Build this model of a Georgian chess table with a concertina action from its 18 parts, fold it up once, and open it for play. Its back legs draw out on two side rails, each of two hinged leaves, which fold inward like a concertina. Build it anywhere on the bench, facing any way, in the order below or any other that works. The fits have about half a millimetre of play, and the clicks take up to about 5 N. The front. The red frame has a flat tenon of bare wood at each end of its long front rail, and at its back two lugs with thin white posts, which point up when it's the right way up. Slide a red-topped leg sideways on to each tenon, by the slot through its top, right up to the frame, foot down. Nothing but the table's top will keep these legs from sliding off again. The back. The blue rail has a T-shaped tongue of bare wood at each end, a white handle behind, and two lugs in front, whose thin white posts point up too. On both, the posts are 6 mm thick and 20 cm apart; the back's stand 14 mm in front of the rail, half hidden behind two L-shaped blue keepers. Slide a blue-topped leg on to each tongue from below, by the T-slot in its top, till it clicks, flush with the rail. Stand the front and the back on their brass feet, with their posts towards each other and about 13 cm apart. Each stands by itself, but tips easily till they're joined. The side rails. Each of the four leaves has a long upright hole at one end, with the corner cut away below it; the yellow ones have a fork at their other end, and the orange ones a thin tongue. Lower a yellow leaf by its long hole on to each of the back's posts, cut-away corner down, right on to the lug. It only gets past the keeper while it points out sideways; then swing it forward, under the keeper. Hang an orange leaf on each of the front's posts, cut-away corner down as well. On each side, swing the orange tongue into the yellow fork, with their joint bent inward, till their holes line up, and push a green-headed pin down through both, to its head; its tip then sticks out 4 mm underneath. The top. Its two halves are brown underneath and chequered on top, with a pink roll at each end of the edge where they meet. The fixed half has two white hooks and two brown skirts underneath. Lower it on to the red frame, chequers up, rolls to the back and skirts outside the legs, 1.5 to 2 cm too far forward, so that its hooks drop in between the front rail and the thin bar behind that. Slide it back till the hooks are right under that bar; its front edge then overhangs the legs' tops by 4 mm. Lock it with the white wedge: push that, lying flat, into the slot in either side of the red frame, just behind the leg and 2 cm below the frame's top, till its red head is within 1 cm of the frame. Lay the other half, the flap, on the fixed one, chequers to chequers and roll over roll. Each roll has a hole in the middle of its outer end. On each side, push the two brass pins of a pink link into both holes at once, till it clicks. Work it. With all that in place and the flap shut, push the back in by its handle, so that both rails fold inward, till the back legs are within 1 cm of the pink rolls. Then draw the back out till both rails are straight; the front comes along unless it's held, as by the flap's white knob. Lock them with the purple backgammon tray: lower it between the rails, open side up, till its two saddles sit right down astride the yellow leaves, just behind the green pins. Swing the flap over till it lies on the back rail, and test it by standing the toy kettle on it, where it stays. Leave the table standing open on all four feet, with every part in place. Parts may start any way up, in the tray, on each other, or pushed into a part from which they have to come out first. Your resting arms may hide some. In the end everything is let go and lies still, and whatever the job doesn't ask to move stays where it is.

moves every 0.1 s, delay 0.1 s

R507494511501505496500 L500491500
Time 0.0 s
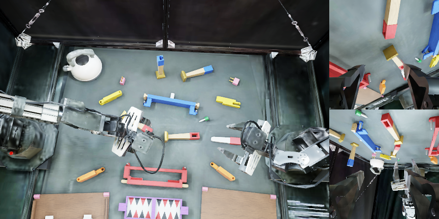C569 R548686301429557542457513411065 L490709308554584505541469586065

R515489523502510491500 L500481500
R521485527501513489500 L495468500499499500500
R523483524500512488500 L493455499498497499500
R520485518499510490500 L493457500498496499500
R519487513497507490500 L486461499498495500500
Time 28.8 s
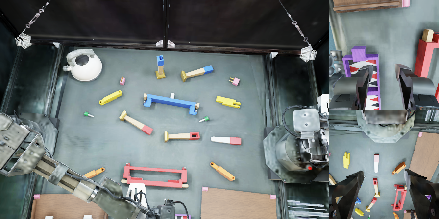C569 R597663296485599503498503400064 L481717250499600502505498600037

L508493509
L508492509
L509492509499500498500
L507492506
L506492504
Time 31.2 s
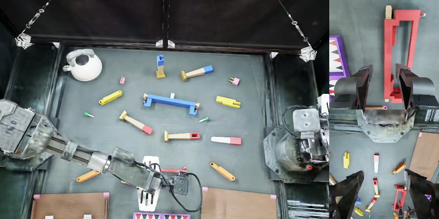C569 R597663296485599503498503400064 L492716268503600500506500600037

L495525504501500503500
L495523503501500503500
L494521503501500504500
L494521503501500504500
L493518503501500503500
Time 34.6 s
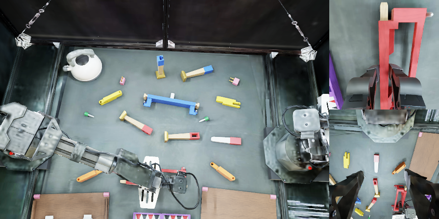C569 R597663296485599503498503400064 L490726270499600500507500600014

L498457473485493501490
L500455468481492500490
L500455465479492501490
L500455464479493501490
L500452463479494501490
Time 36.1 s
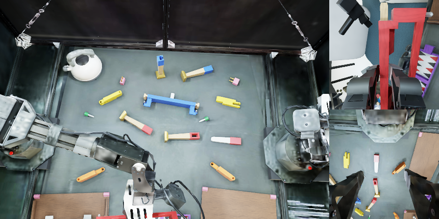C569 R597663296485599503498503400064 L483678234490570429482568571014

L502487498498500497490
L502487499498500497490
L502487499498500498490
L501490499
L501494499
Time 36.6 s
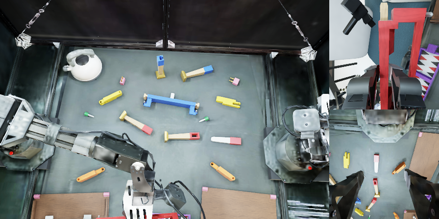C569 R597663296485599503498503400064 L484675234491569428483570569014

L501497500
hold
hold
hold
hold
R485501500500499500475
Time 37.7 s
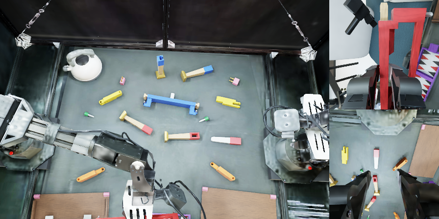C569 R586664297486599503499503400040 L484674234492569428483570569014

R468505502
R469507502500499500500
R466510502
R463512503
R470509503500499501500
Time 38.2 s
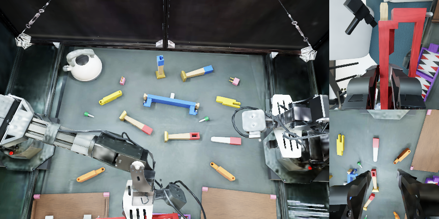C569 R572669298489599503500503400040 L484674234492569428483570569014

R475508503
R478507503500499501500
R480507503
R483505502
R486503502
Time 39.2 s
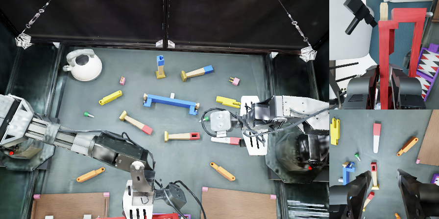C569 R558677301491600502502502400040 L484674234492569428483570569014

R493498500
R496496500
R498495500
R498495499
R498495499
R499496499
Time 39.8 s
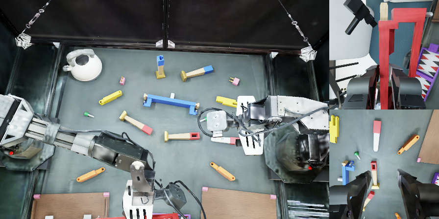C569 R556678301491600502502502400040 L484674234492569428483570569014

R500496500
R500498500
hold
hold
hold
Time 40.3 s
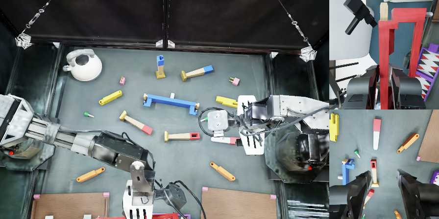C569 R556677301489599502502502400040 L484674234492569428483570569014

R488509503500499499500
R477518505
R480516504
R479519505
R476523506500500499500
R470528507
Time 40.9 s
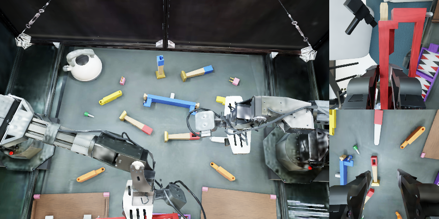C569 R548683303490599502503502400040 L484674234492569428483570569014

R471530508500499499500
R472531508
R474532508500499499500
R483521506
R484522506
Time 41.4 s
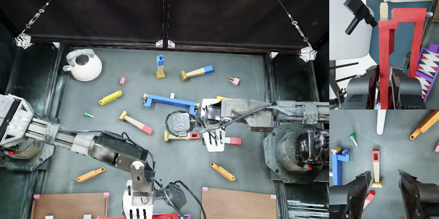C569 R536696306492600501504502400040 L484674234492569428483570569014

R483526507
R480533509500500499500
R486522506
R487523506
R486528507
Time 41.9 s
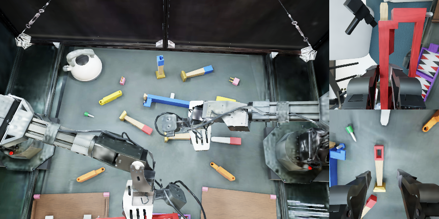C569 R530707309494600501505501400040 L484674234492569428483570569014

R484534508
R489522506
R493521503499500500500
R495521503
R495523503
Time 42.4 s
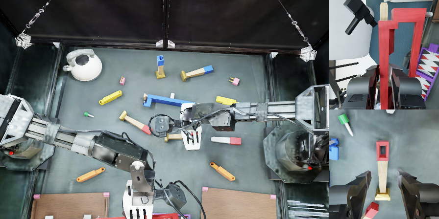C569 R525719311495600500505501400040 L484674234492569428483570569014

R496517503
R498514501
R499511500
R501510500
R502507499
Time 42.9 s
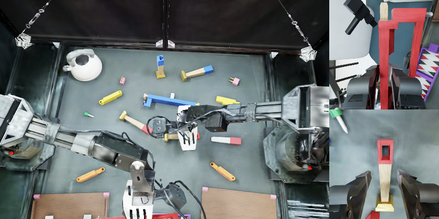C569 R523727312494600500505500400040 L484674234492569428483570569014

R503506499
R504508499
R504506499
R504506499
R506508499
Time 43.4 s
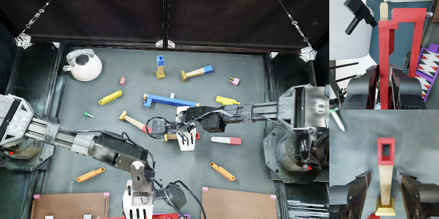C569 R522729313494600500505501400040 L484674234492569428483570569014

R506507499
R506506499
R506505498
R507505499
R507505499
R507505498
R506505499
R506505499
R507505499
R507505499
R507505498
R506505498
R506505499
R507505498
R507505498
R506505499
R506505498
R506502498
R507501498
R507499499
R507497498
R506497499
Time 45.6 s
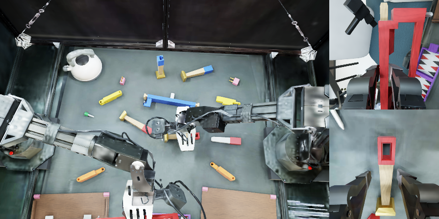C569 R522730313493600500505500400040 L484674234492569428483570569014

R505497499
R503497499501500500460
R504498499501500500460
R504498499500500500474
R504498499500500500482
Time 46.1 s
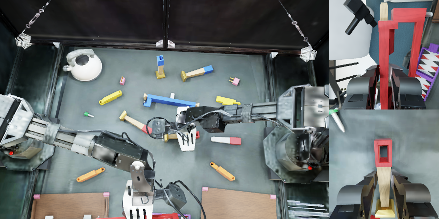C569 R522730313494600500505500400019 L484674234492569428483570569014

R503497499500500500482
R502497499500499500482
R501498500
hold
hold
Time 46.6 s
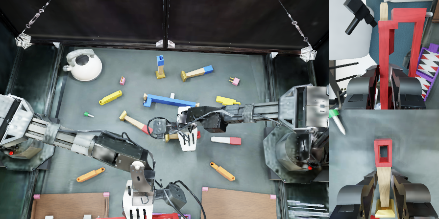C569 R523729312495600500505501400019 L484674234492569428483570569014

hold
R500492500 L499503503502506495490
R500485500 L499506506504511489490
R500477500 L499508508505515486490
R497472500 L500508508506516485490
R495479501 L500507508506517485490
R495489501 L500507508506517486490
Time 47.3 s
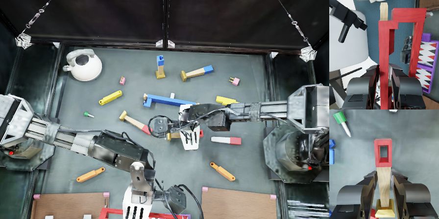C569 R525722312496600500506500400019 L484677237491574433508567573014

R494495501 L500507508506518486490
R494496501 L500508508506519486490
R494497501 L501509508506519487490
R494497501 L501509507507519488490
R496498501 L501509508507519488490
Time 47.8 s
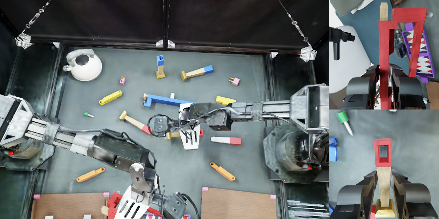C569 R524721312495600500506500400019 L485679242491581441542556571014

R497499501 L501509508507519488490
L501509508506520488490
L502509509506520489490
L502508509507520490490
L502507509507519490490
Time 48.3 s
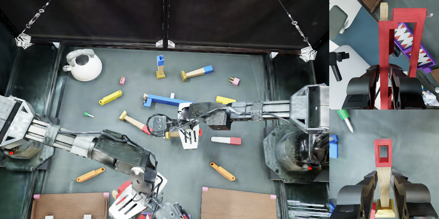C569 R523720312495600500506500400019 L486682246492587451570540559014

R508498497495504497490 L502507509507520490490
R517496493490508493490 L503507509507520490490
R523492490485511491490 L504506510507520491490
R522488488483511492490 L504506509507521491490
R520486485481511493490 L503505510507521492490
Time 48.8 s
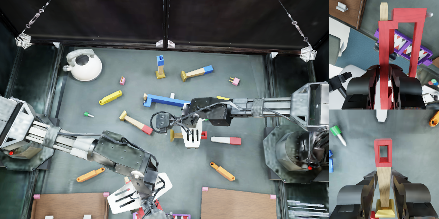C569 R529719310502599488496488401019 L487683251493592462590522537014

R518486482481511493490 L503505509507521492490
R516488480481512493490 L504505510507521493490
R514490478481513493490 L504505510507521493490
R513494476481513492490 L504504510508521493490
R511496476482514492490 L504504510508521494490
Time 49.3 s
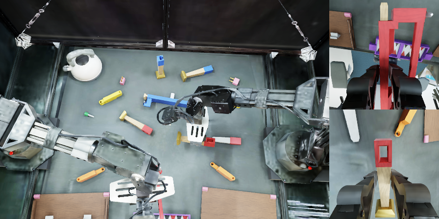C569 R534713302505592462477464410019 L489684257494596472599508507014

R508498476483515491490 L504504509508521494490
R507501476483516490490 L504504509508521495490
R506501477483516489490 L505503510508522495490
R505501478483516489490 L505502511508522495490
R504500479483516489490 L505502511508521496490
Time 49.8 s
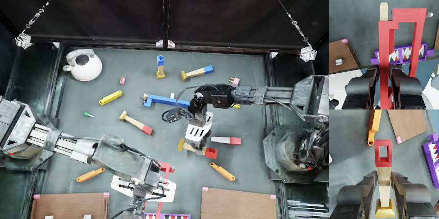C569 R534711293503581441454448428019 L492684262497599484597499475014

R503499480484516488490 L505502511509521496490
R501498481483515488490 L504503510509521497490
R500498482483515489490 L504504510509522498490
R499497483483515489490 L503508508507518499490
R498495485484516488490 L503512506506513499490
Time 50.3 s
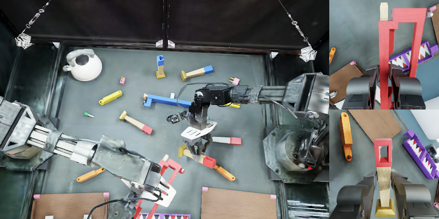C569 R533710286497566425433443453019 L494684267500600495584498445014

R497495486483516488490 L501517503504507500490
R496494488484515489490 L498521501503504501490
R499497492488510492490 L497519500502502502490
R499497493488509492490 L497513499
R499497494488509492490 L496510499
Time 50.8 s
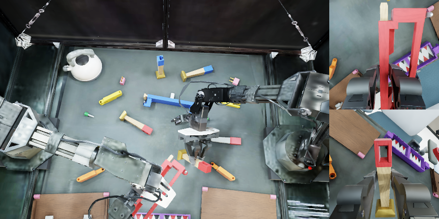C569 R529707282488552415419445479019 L496687268502600498579497439014

R499496494488510492490 L496509499502501502490
R498496495489509493490 L496508499
R498496495488509492490 L496508499
R497497496488510492490 L498505500
R499498496490507494490 L498504500
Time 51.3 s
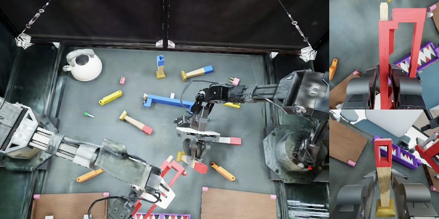C569 R527705281480541411413450497019 L495689268501600499578499438014

R501500497494504496490 L499502501
R504500497496502497490
R505501498497501497490
R505501498497501498490
R504501498497501498490
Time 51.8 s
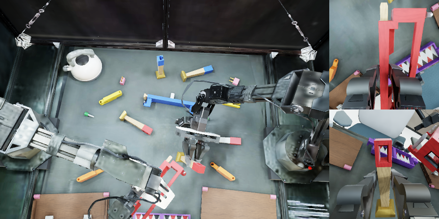C569 R526704281477537410412453503019 L495690268500600500578500438014

R503501498
R502500499
hold
hold
hold
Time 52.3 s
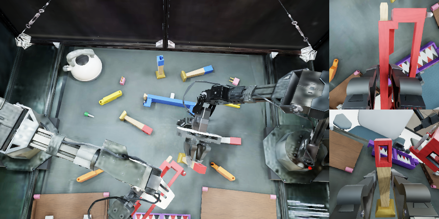C569 R527704280477535409411455505019 L495690268500600500578500438014

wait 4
R496497501495504497490
R491494501490509494490
R487492503486513492490
R485490504485514491490
R485491506484514491490
R484491508484514491490
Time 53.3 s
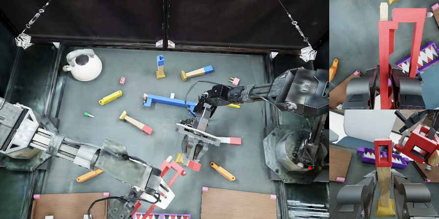C569 R522702281466523409410465525019 L495690268500600500578500438014

R484491510484514492490
R484491512484514492490
R485492514484514492490
R486493514485513492490
R490495510489509494490
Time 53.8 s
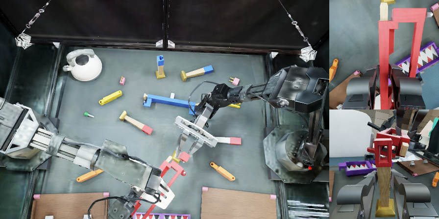C569 R516698286448507415415484550019 L495690268500600500578500438014

R492496508490507496490
R493497506491506496490
R493497506492506496490
R494498501495504497490
R495499497497502498490
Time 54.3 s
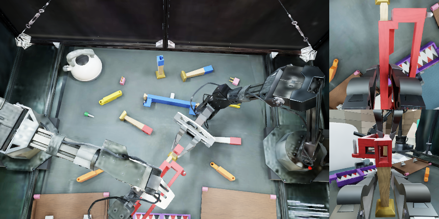C569 R512697290439499421421496561019 L495690268500600500578500438014

R495499493
R496500490
R497501491
R499500493
R500500496
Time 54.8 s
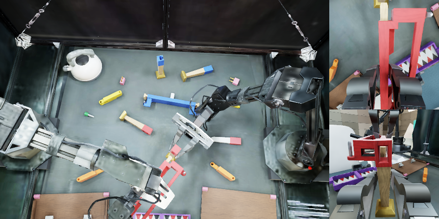C569 R510697289437498422422498563019 L495690268500600500578500438014

R500499496
R499499496
R500500495
R500500496
R500499498
hold
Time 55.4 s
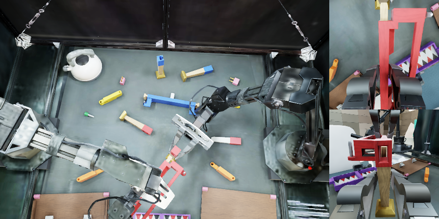C569 R510697288438498422422498562019 L495690268500600500578500438014

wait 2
R498499499
R497500498501499501490
R496499498
R496500498
R495500499
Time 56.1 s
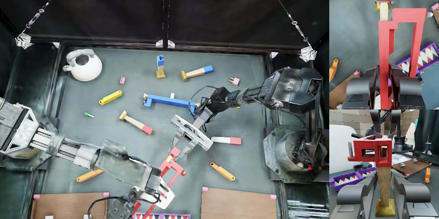C569 R510697287439498421421498561019 L495690268500600500578500438014

R493500501
R495502500
R498503499
R500503499
R502500497
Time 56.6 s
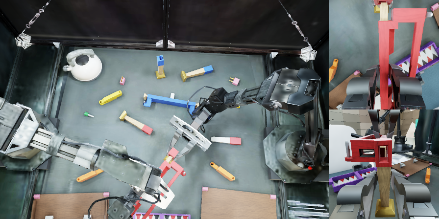C569 R508697287439498421421498561019 L495690268500600500578500438014

R502499497
R501497498
R499496500
R498496501
R497497501
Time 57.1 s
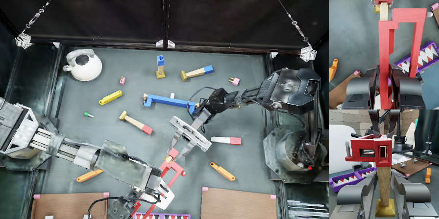C569 R508697287439498421421499562019 L495690268500600500578500438014

R496499501
R497501500
R499502499
R501502497
R502500496
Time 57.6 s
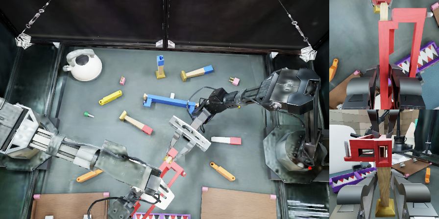C569 R508697287438498421421499562019 L495690268500600500578500438014

R501498496
R501496496
R499496498
R498495499
R499498499
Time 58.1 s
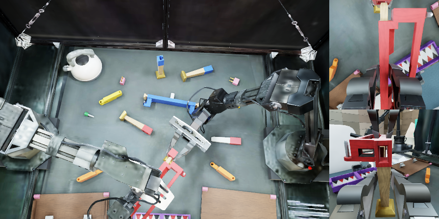C569 R508697286438499421421499562019 L494690267500600500578500437014

R499499498
R499499498
R499499498
R498498496
R497498495
R496498494
R495498493
R495498492 L502500502
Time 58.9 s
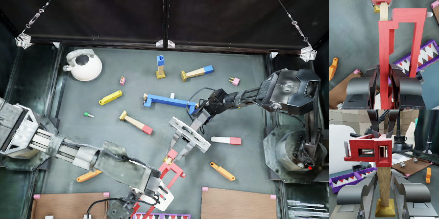C569 R508698286438499421421499562019 L494690267500600500578500437014

R494498492 L502500503
R495498494 L502500504
R495498494 L503500505
R495497495 L503500505
R495498495 L504500505
R496498495 L503499506
R496497496 L503500505
R496497496 L504500507
R496497496 L503500506
R497497495 L503500505
R497498495 L503499506
R497497496 L504500506
R497498496 L504500506
R497498496 L504499506
R497498496 L504499507
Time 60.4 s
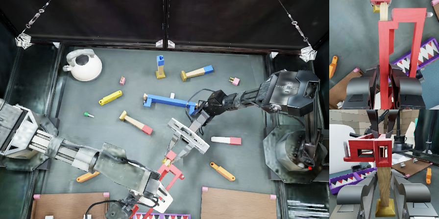C569 R507697285438499421421499562019 L493690266499600499578500437014

R497498496 L504500506
R497498496 L504499506
R497498496 L504500506
R498498495 L504500506
R500498498 L504500506
R502499500499499500490 L504500506
R503499501 L504500506
R505500503 L504500507
R506501505498500500490 L503500506
R507502505 L502500505
R506502503 L501500503
R505502501
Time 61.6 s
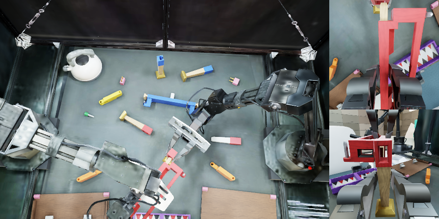C569 R508697286438498421421499562019 L494690267500600500578500437014

R505502500
R505502499
R504502499
R503502499
R503502499
R502502500
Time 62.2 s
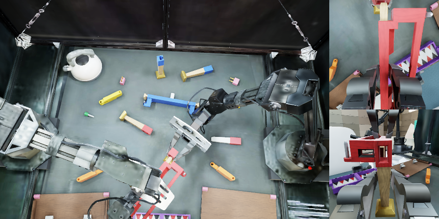C569 R508697286438497421421500562019 L495690267501600500578499437014

hold
hold
L499500498
L498500496
L499500496
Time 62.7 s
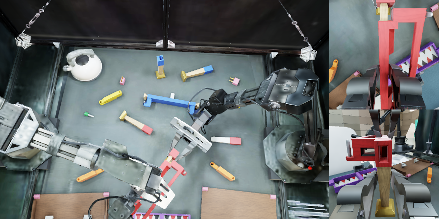C569 R509698286439497421421500561019 L495690268501600500578500438014

L499500497
L499499497
L499500497
L499500497
L499500497
R500498502 L499500497
R500497503501500499490 L499500498
R500496504
R500495506
R498495505
R495495503
R495496502
R497498502
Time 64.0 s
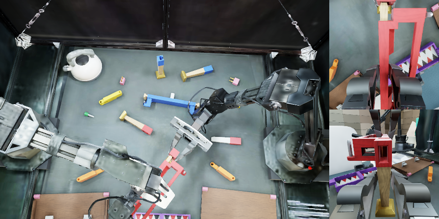C569 R509698286439499421421501561019 L495690268500600500578500438014

R499497501
R500497499
R500495499
R500493499
R498492500
R496494502
R495497502
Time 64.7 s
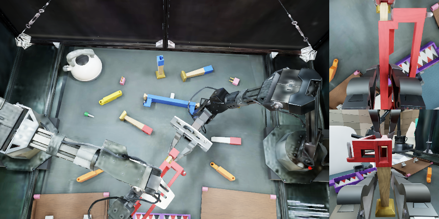C569 R509697286439499421421500561019 L495690268500600500578500438014

R495498502
R496500501
R498502499
R499501498
R500499497
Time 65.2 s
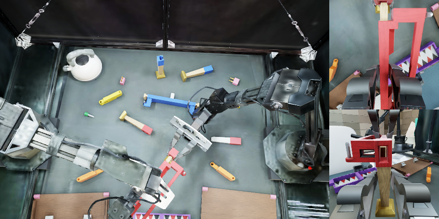C569 R509697287438499421421501562019 L495690268500600500578500438014

R500497497
R500495498
R498495499
R496495500
R497497500
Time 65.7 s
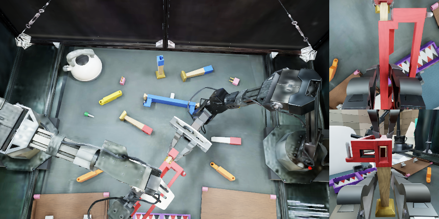C569 R509697286438499421421501562019 L495690268500600500578500438014

R498499498
R498498498
R498498499
R497498497
R495498496
R494498494
R494498494
R493498494 L501499502
